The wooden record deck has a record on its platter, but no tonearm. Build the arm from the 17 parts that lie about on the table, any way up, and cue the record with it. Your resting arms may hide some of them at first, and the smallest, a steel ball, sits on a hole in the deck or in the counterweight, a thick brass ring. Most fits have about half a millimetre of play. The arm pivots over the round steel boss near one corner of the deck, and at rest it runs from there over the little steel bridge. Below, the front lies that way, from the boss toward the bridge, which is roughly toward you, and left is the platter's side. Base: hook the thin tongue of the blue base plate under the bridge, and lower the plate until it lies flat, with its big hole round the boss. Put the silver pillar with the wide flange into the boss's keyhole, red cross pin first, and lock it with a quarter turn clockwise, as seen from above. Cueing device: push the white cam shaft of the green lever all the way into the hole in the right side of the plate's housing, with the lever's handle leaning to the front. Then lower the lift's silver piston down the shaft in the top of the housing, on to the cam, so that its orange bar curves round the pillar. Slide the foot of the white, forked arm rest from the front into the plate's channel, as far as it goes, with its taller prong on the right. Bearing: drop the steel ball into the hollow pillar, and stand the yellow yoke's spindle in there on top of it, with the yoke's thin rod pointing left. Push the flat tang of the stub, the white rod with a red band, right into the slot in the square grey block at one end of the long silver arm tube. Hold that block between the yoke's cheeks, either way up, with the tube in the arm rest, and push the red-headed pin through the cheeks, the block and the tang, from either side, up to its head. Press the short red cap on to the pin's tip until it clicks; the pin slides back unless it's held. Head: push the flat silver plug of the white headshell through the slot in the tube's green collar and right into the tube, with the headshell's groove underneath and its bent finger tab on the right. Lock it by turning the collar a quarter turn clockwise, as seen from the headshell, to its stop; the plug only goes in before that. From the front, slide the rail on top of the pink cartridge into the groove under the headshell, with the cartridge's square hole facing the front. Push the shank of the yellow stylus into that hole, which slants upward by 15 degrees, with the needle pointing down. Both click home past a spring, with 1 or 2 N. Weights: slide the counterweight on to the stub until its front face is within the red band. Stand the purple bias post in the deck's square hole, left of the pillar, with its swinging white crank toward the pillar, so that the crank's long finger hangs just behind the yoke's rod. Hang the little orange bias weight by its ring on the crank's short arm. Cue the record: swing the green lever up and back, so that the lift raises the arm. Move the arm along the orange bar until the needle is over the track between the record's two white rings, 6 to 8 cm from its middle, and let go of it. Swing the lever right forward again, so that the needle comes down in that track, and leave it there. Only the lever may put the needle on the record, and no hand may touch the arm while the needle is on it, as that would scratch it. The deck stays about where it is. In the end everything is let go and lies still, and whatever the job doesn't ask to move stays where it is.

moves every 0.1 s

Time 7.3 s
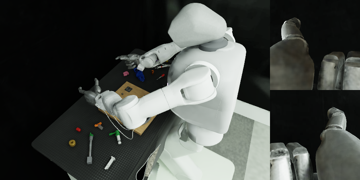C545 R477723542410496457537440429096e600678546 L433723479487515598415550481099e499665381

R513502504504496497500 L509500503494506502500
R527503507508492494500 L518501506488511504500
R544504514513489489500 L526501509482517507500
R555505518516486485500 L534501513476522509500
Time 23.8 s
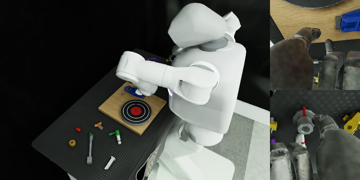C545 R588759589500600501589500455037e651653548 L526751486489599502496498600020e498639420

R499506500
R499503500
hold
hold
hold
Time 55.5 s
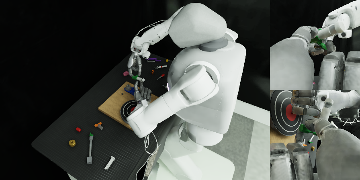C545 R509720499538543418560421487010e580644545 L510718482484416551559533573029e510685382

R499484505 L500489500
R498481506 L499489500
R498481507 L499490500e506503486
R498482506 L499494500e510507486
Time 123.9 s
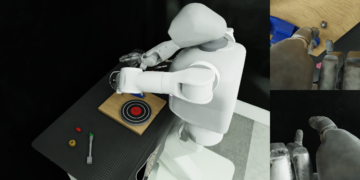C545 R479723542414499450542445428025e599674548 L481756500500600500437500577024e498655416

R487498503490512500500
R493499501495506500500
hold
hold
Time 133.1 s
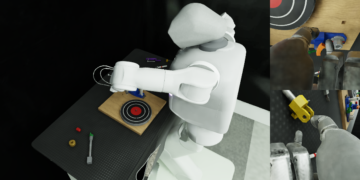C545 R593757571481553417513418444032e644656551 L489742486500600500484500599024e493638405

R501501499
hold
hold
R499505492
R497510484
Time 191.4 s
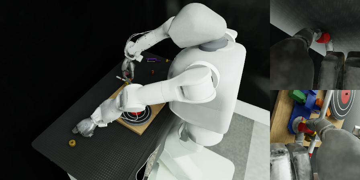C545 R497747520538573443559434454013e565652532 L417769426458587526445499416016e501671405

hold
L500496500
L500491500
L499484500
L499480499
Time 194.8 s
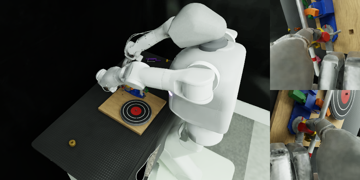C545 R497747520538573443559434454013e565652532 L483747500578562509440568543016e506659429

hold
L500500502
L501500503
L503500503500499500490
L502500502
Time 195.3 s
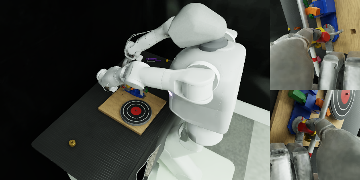C545 R497747520538573443559434454013e565652532 L483747501577563510440568542016e506659430

L500500502
L501500502
L502500502
L501500502
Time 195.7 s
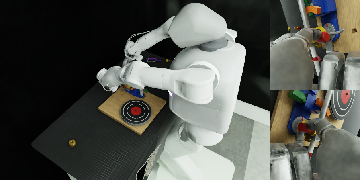C545 R497747520538573443559434454013e565652532 L484747502577563510440568542016e506659430

L502500502
L503500503
L502500502e499503496
Le498503496
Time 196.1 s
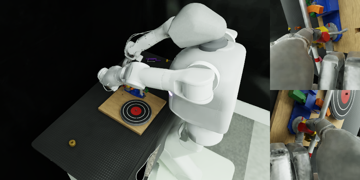C545 R497747520538573443559434454013e565652532 L485747503577563510440568542016e506659430

hold
hold
hold
L502500503
L504500506
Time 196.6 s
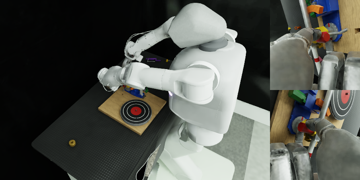C545 R497747520538573443559434454013e565652532 L485747504577563510440568542016e506660430

L504500506
L503500504
L502500503
L502500503
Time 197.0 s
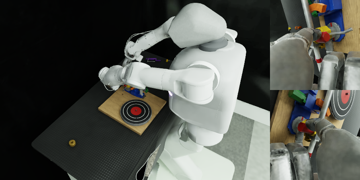C545 R497747520538573443559434454013e565652532 L486747505577563510440568542016e507660430

L502500502
Le502505500
Le502505500
hold
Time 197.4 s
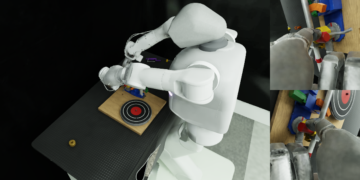C545 R497747520538573443559434454013e565652532 L486747505577563510439568542016e506660430

hold
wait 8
L502500503
L502500504
L502500503
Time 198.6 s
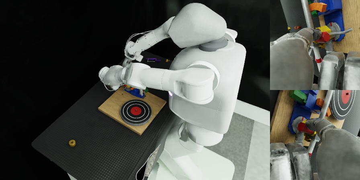C545 R497747520538573443559434454013e565652532 L486747505577563510439568541016e507661430

L502500503
L502500503
L502500503
L502500502
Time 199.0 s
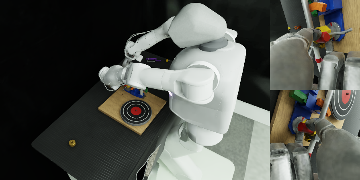C545 R497747520538573443559434454013e565652532 L486747505577563510439568541016e507661430

L502500502
L502500503
L502500502
L502500502
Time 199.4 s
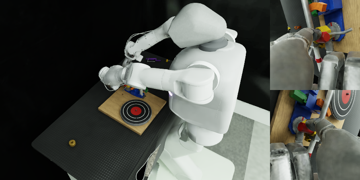C545 R498747520538573443559434454013e565652532 L486747505577563510439568541016e507661430

L502500502
L502500502
L502500502
L502500502
R499500499500500500519 L502500502501501500519
R499500499500500500519 L502500502501501500519
R500500499500500500512 L503500502500500500513
R501500502 L500500501
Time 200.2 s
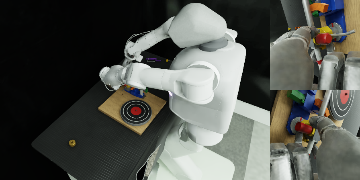C545 R497747519538573442559433455026e565652532 L487747506577563510439568542029e507661431

R500500502
hold
hold
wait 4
R497494505 L495496499
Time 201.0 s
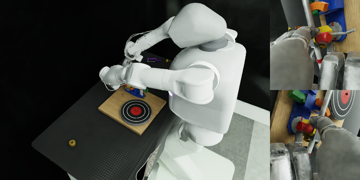C545 R497747520538573443559434454026e565652532 L487747506577563510440568542029e507661431

R494489510 L490492498
R504486514495502502500 L488488493
R516485517490504504500 L488485488
R538491520485509508500 L493484471
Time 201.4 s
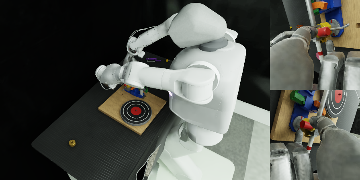C545 R502741526532568434560432459026e573650539 L483742501577563509440568542029e503656426

R557498518480513511500 L501484456
R564502518484515514500 L499484454
R566505514489515516500 L499485459e485474457
R566507512494515517500 L500490469e491484467
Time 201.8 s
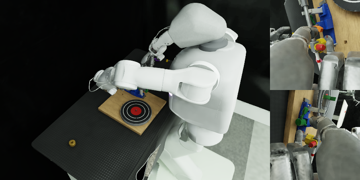C545 R530743531503556417567438460026e604648554 L484736483577563509440568542029e494642410

R566509510499515517500 L500493478
R565512506505513518500 L500496490
R565515504509511518500 L498498498
R564517502514506519500
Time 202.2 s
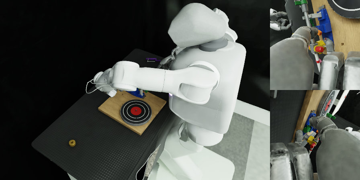C545 R558749533473561425574463444026e634651554 L483735479577563510439568542029e493639405

R564520499518503519500
R557522496518498517500
R550523494518494515500
R526520490511495509500e490512502
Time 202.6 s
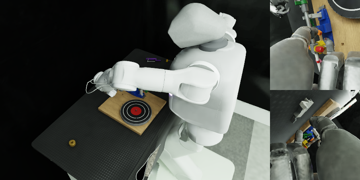C545 R579757532460570441581496441026e644654551 L483735479577563510439568542029e493639405

R506518486504497502500e486514503
R501510491
R500503497
hold
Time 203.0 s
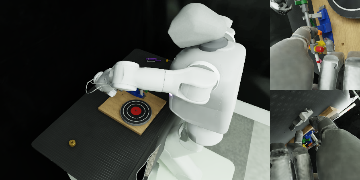C545 R580762528460571442582500443027e640658552 L483734479577563510440568542029e493639405

hold
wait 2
R496507495500501500495
R491513489500501499495
R492512489
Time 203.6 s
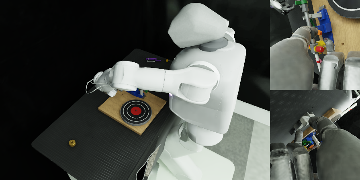C545 R578765526460571443582499442024e636660553 L483734479577563510440568542029e493639405

R495509492e499510498
R497506494e506508497
R501506496
R500503498
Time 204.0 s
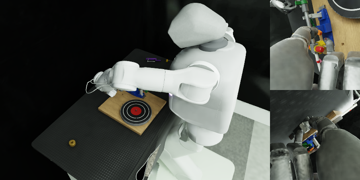C545 R577767524460571443582499442024e636663552 L483734479577563510440568542029e493639405

hold
hold
hold
R500500500500500500477
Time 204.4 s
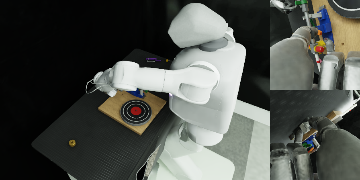C545 R577768524460571443582499442016e636663552 L483734479577563510440568542029e493639405

R500500500500500500477
hold
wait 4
R500495500
R500491500
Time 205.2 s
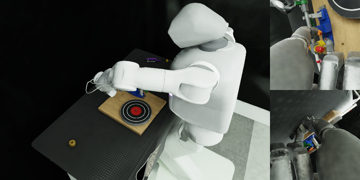C545 R577766523460571442582499442007e637662552 L483734479577563510440568542029e493639405

R500485501
R500481500e525488495
R500482501e525489493
R502485501
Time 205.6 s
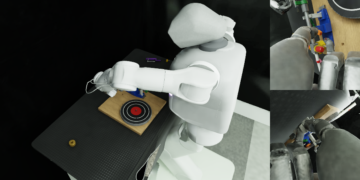C545 R577759523460571442582499443007e645658550 L483734479577563510440568542029e493639405

R500491502
R500498502
hold
hold
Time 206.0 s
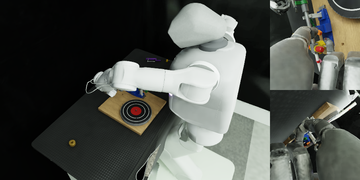C545 R577758524460572443582499442007e647657550 L483734479577563510440568542029e493639404

R493496489500499499496 L510499500504496495489
R487493479499498498496 L520498501507492489489
R479489467499498498496 L532498500511486483500
R473487458499497498496 L541497501514482478500
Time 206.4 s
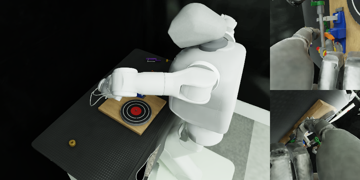C545 R570754512464572441583496445007e645657550 L495733480585543530447573543020e493642397

R470485453 L540498499514483478500
R468483449 L540498500514484479500
R468483450501502501496 L529499500510487484500
R470485451502504502496 L520500499506491489500
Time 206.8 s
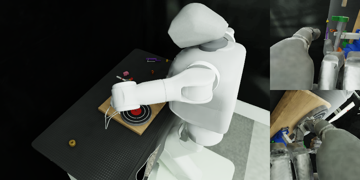C545 R556747491463573442582497443007e634662553 L509732480584512554459579546020e493650388

R476488462501504503496e475523499 L510499500503496495500
R482491472500503503496e487522495 L502500500
R487498490
R486500504
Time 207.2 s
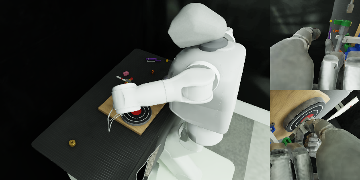C545 R549744483458572444580500440007e627668552 L511732480583509555460579547020e494652387

R491500506
R498499501e504502499 Le501504497
Re505502499 Le501504497
L500501499
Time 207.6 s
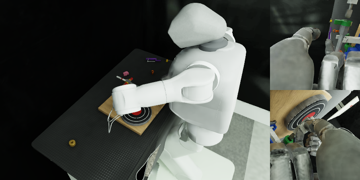C545 R546744484458572444580500440007e627669552 L511732480583509555460579546020e494652386

L500500499
L500500500
hold
hold
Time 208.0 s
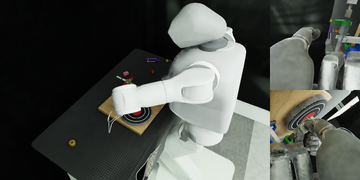C545 R546744484458572444580500440007e627669552 L511732480583509555460579547020e494652386

hold
hold
R498500501
R497501502
R497501502
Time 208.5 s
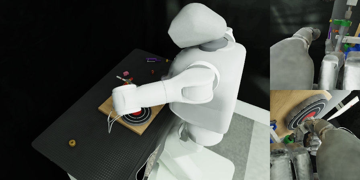C545 R546744484458572444580500440007e627669552 L511732480583509555460579547020e494652386

R497500502
R497500502e507503498
R498500501e509504497
R500502501
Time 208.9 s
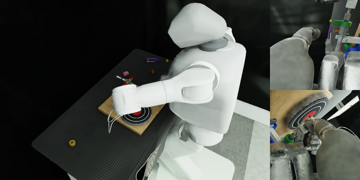C545 R545744485458572444580500440007e629670552 L511732480583509555460579547020e494652386

R499501502
R498500502
R498500502
hold
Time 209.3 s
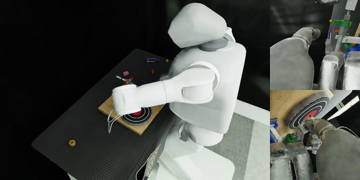C545 R544744486458572444580500440007e629670552 L511732480583509555460579547020e494652386

hold
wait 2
R495500503500499500496
R492500507
R491499507
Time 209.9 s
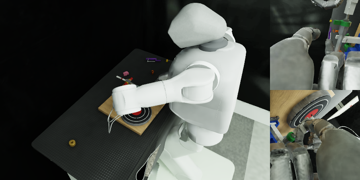C545 R542744488459572444581500441007e628669552 L511732480583509555460579547020e494652386

R490499506
R492500505
R495500504
R497500502
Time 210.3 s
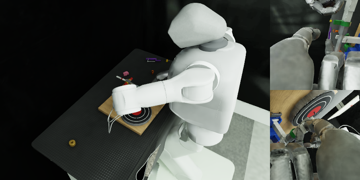C545 R539744489459572444581500441007e627669552 L511732480583509555460579547020e494652386

R497500502
R498500501
hold
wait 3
R499500501500499500519
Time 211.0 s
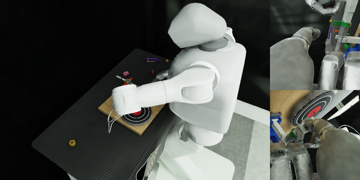C545 R538744490459572443581500442008e627669552 L511732480583509555460579547020e494652386

R499500501500499500519
R500500501500500500511
hold
hold
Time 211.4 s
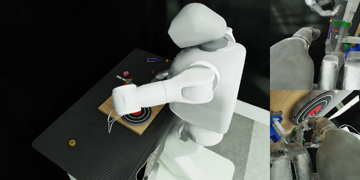C545 R538744490459572444581500441020e627669552 L511732480583509555460579547020e494652386

hold
hold
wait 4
R503494504 L503499501496501505510
R507488509 L505499502491501510510
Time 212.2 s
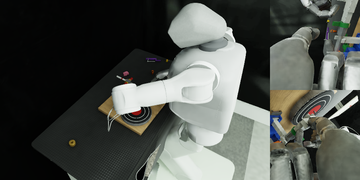C545 R539742491460572443581500442020e630667552 L512732480582516554456579543025e494649386

R516484517500501500500 L507497503486501516500
R524482523499502501500 L509496504482502521500
R533483529 L509494506480503525500
R540484532 L512494506478504527500
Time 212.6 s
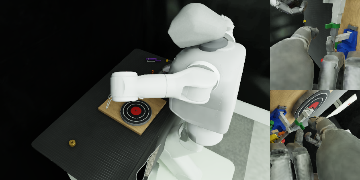C545 R551735501458571443581500441020e645658550 L516731482571557541432569523027e493637392

R532488526501500499500 L511494505480503524500
R522491519 L510495505483503520500
R510495510 L509503504490502512500
R502499503 L510509505496501505500e508488533
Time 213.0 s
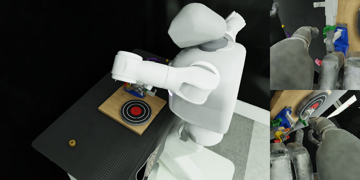C545 R559732507459571443581500441020e656651545 L520731484556579525417555512027e495627406

L506506502e507490522
L502500502
hold
hold
L504508500500501500500
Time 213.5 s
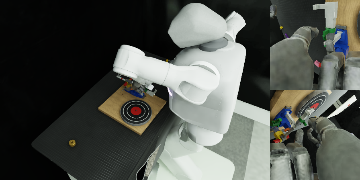C545 R559732507459571443581500441020e656651545 L521732484555580524417554512027e496625411

L509516501500502500500
L510515502e505503519
L508511503e506499520
L507504506
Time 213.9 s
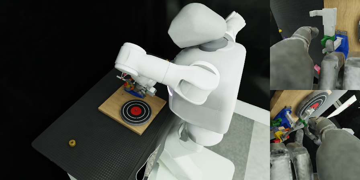C545 R559732507459571443581500441020e656651545 L524737485555580523417554513027e498627417

L506501506
L505499507
L506499507e506495513
L506500507e507495515
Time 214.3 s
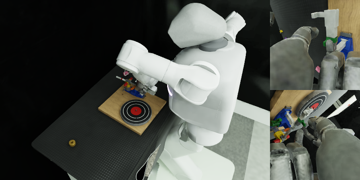C545 R559732507459571443581500441020e656651545 L527737488556580523417554513027e499626421

L505501508
L505503507
L505504507
L505505506
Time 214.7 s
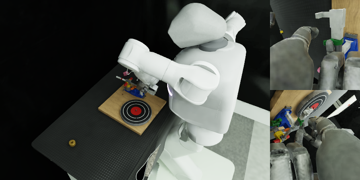C545 R559732507459571443581500441020e656651545 L529739491555580523417554514027e501627425

L505506505
L503505504
L502505503
L502505502
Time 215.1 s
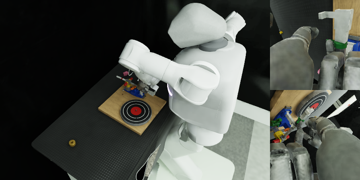C545 R559732507459571443581500441020e656651545 L530741493555580523417554514027e501629427

L502504501
L502500501
L501496500
L500497500
